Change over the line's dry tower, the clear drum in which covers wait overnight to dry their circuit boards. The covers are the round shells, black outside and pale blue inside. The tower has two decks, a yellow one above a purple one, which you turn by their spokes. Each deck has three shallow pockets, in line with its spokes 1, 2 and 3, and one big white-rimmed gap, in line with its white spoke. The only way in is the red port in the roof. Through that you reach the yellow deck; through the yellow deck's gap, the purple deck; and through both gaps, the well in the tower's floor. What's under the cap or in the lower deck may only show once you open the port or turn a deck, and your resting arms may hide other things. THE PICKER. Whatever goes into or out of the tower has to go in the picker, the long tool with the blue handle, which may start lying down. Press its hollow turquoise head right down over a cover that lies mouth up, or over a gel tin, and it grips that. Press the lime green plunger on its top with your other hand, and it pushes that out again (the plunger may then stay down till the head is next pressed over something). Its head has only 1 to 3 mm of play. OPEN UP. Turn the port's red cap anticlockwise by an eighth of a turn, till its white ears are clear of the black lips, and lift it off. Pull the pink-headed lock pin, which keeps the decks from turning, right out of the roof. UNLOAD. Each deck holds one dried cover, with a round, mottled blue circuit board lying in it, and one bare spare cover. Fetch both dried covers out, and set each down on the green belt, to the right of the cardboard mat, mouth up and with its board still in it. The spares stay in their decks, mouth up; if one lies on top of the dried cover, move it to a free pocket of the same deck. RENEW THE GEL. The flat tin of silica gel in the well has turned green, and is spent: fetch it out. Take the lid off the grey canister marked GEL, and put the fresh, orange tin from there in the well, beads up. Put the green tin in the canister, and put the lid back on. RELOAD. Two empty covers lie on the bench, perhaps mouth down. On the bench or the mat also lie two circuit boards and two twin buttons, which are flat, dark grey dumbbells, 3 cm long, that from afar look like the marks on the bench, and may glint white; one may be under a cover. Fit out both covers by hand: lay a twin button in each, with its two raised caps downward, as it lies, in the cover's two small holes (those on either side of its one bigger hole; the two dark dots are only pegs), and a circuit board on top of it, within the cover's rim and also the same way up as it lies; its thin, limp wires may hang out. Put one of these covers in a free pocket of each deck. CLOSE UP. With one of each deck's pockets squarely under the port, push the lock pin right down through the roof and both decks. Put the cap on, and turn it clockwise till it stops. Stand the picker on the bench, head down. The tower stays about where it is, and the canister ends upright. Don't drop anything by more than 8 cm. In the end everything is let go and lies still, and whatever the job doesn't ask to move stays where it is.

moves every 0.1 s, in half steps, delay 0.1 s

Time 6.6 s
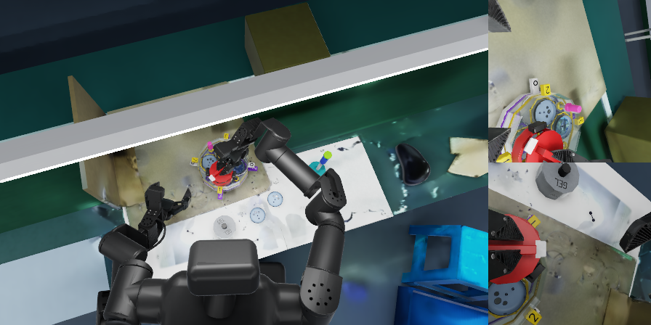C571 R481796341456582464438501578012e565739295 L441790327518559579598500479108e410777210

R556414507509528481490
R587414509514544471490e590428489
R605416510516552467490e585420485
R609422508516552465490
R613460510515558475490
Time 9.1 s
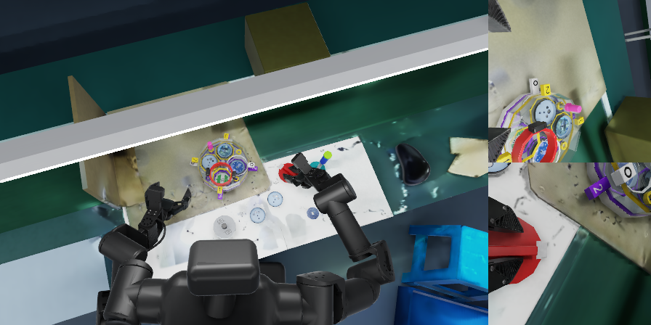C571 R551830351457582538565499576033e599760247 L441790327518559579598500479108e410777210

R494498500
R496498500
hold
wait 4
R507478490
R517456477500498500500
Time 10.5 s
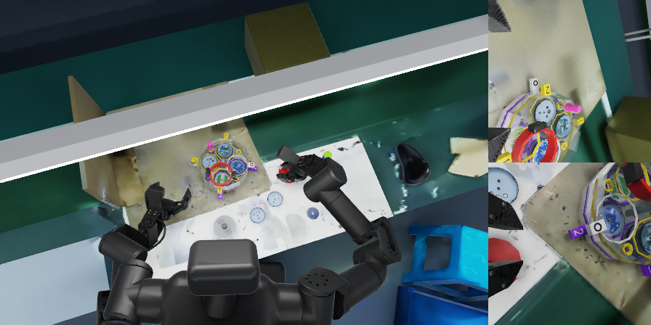C571 R539812348462591516538499593040e600749262 L441790327518559579598500479108e410777210

R386418546501450486500
R380444545507468514500
R372460547510482540500
R392490536509502560500
R405510527508516570500
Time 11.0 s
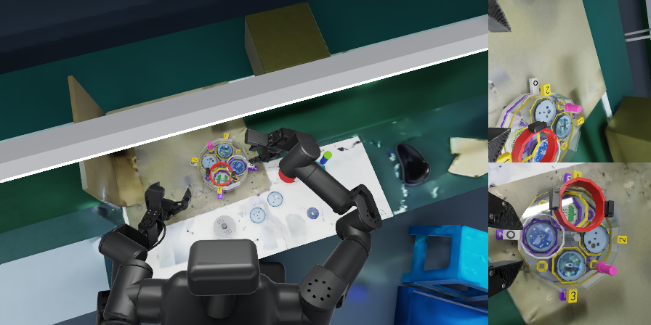C571 R508795359448585509507494600040e586744281 L441790327518559579598500479108e410777210

R421526518504522574500e464612426
R423528516504522574500e446610425
R415534519504520570500
R409538523503518562500
R423534518498512538500
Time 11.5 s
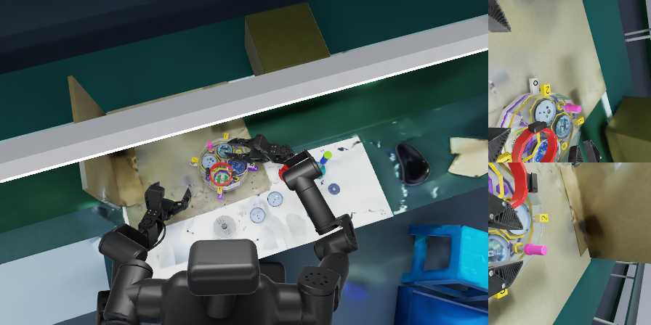C571 R485798366411537526526496596040e575766268 L441790327518559579598500479108e410777210

R443530513497506514500
R473510512
R490504505
R502502504
hold
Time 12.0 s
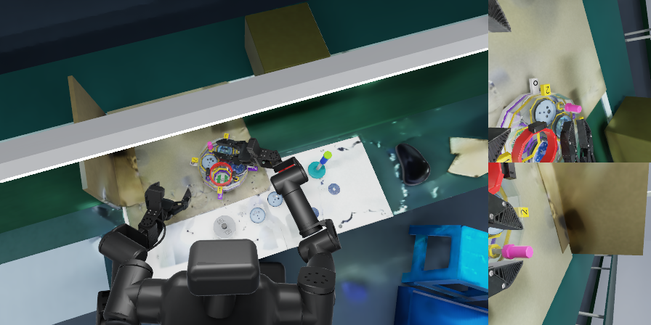C571 R475802368408526529530500595040e563771268 L441790327518559579598500479108e410777210

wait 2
R484506505
R466510510
R459510510
R463510512498500500500
R478506507e491490519
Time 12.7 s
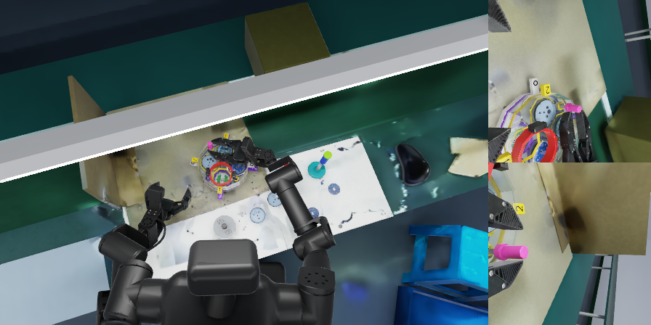C571 R469804370408526529530500595040e559770271 L441790327518559579598500479108e410777210

R492500500e505492510
R504504500500498498460
R502502500500500500460
R500500500500500500470
R498500496500498500483
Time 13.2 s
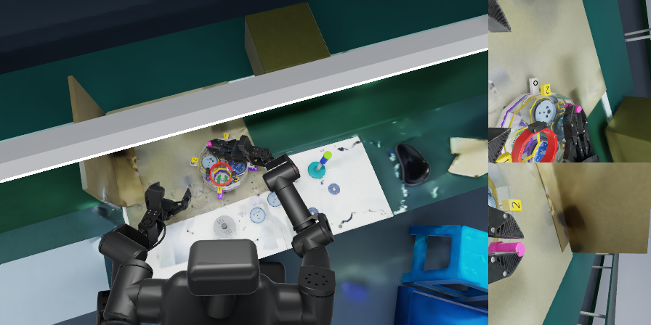C571 R468804371408526530531500595018e558769273 L441790327518559579598500479108e410777210

R500502496500498500483
R500502496500500500483
hold
R498502498
hold
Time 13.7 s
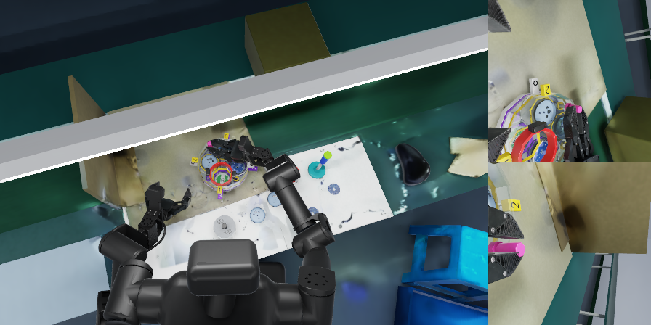C571 R468804371408526530531500595018e559769273 L441790327518559579598500479108e410777210

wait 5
R500478498
R500454498
R500430500
R502420506
R502414506
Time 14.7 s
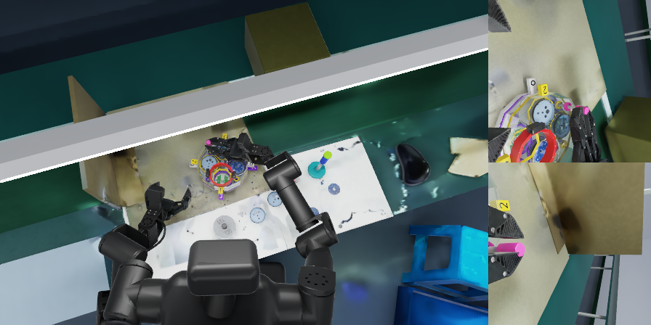C571 R467796370408528529530502595018e562768272 L441790327518559579598500479108e410777210

R502412506e531480514
R504412508e529476516
R504414508
R534422506502504494490
R566430506497508488490
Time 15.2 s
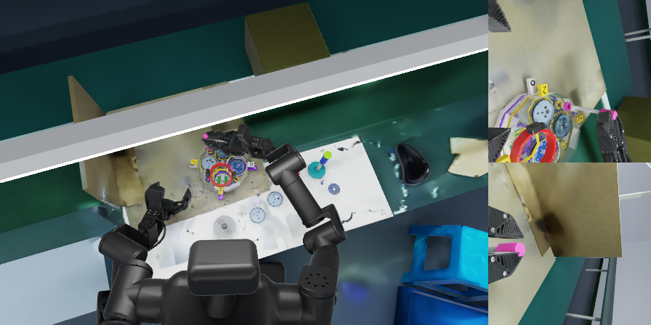C571 R467778369408528527529503596017e568764275 L441790327518559579598500479108e410777210

R606446502491514480490
R630454495487516475490
R644464492484518471490
R642470492484518471490
R640478490484516469490
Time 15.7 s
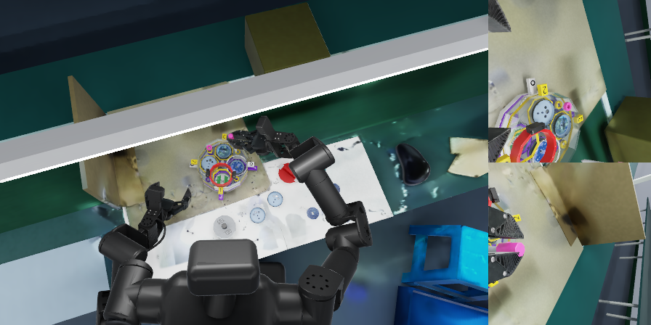C571 R495771365419550530540510591017e585754274 L441790327518559579598500479108e410777210

R642482490482516469490
R642482490482516471490e548438501
R642484488484516469490e548432499
R640486488484518469490
R639486486482516469490
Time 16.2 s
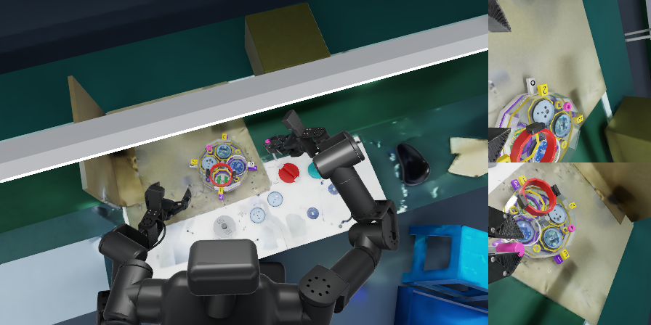C571 R529771358439575525554515583017e598739274 L441790327518559579598500479108e410777210

R641488486482516469490
R643488486482516469490
R643490484480516469490
R645490484482518467490
R643496482482516467490
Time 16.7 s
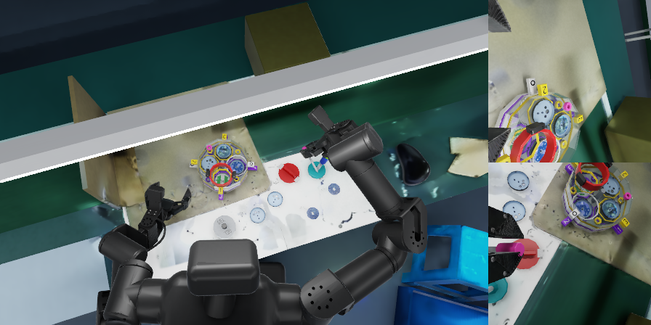C571 R562771352464592513567516573017e606720272 L441790327518559579598500479108e410777210

R641502482480516469490
R637524480480516471490
R631538481480514471490
R617564480483512475490
R603580484485510477490
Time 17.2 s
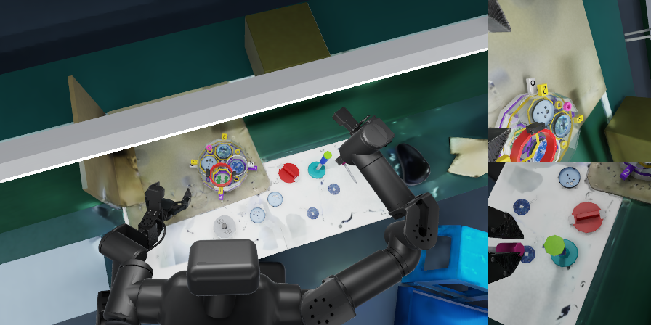C571 R593777346487599498578511562017e608709271 L441790327518559579598500479108e410777210

R585600483487508481490
R571612484487508483490
R561620487489508487490
R555624489491506488490
R551620489491506488490
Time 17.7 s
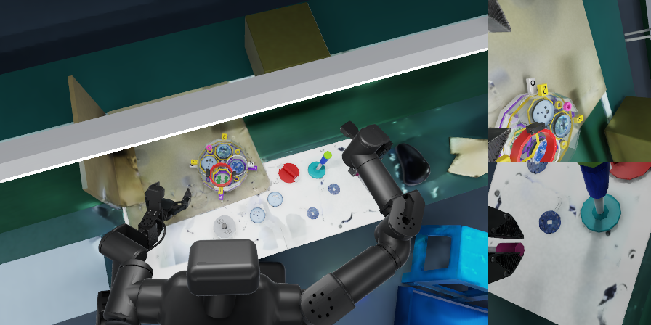C571 R615805342504599486584504555017e604719276 L441790327518559579598500479108e410777210

R550616491491506488490
R532596498496504492490
R520580499
R508554504
R504536504
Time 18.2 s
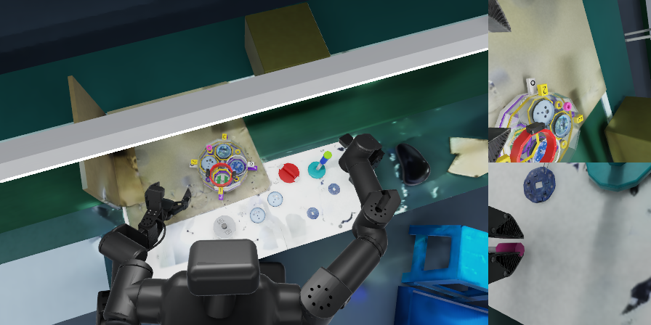C571 R623830340510598481585502552017e594732282 L441790327518559579598500479108e410777210

R502514508
R502502508
R504496508504500498519
R502496508504500498519
R502496506502500500516
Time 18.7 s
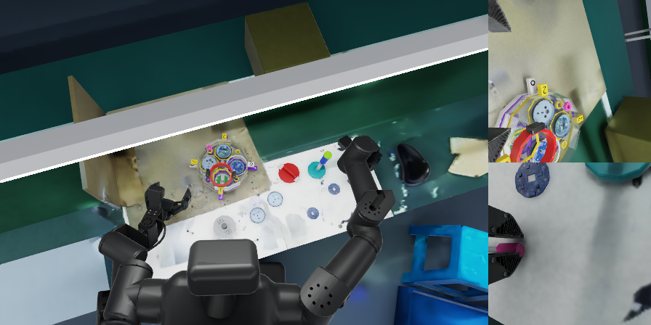C571 R623833340510598481585501552024e591735283 L441790327518559579598500479108e410777210

R504496504502500500506
R504496506
R502498504
hold
hold
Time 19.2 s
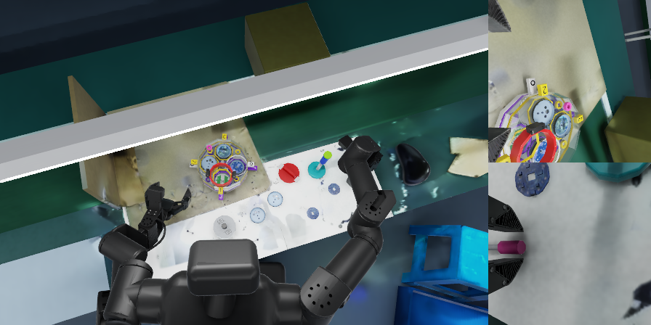C571 R624833340510598481585501552034e592735283 L441790327518559579598500479108e410777210

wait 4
R496478504 L501504484498516504460
R492456508 L500506468496532506460
R493448512 L493512448493550512460
R495452512 L494518432491564517460e334346469
R498474506 L486524427491570521473e351328478
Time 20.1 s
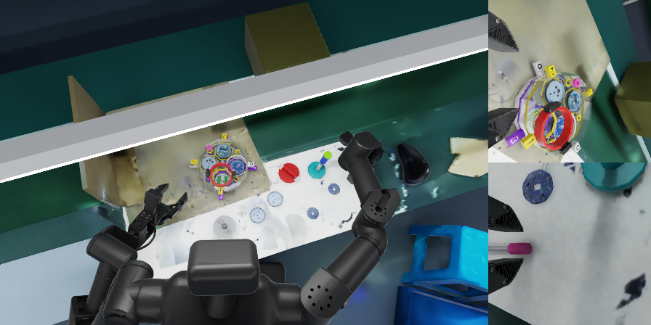C571 R622825342510598482585501552034e594731282 L443790320537561570587502451067e391764206

R500490504 L488530421489572519483
L490528420487570519493
L490526422489568519500
L502524430491570517500
L510526431489570517500
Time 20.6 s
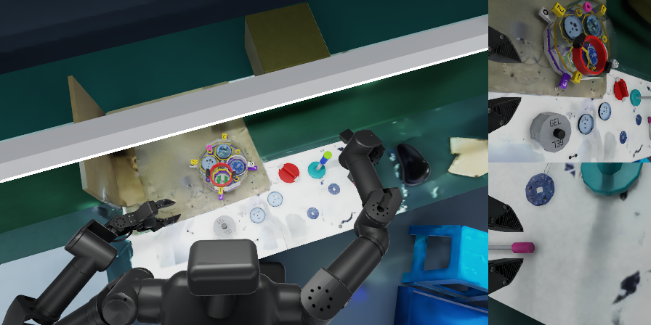C571 R622823343510598482585501552034e595730282 L443794301561573531538507408045e367731209

L549528449491566515500
L584532463493562514500
L613530482495550510500
L620528501496536508500
L610542504496526508500
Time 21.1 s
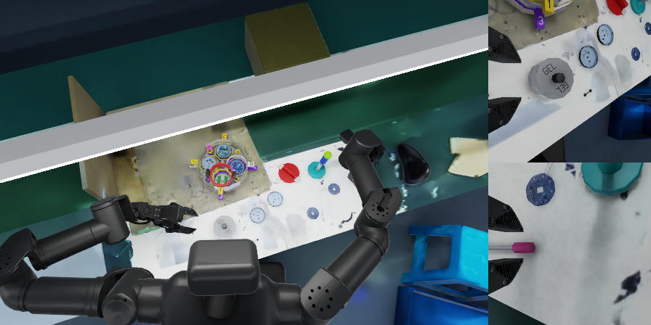C571 R622823342510598482585501552034e595730282 L462801292560580495488502401045e362714249

L608552500496522506500
L576552492496514504500
L548544491498506502500
L518526493
L506510496
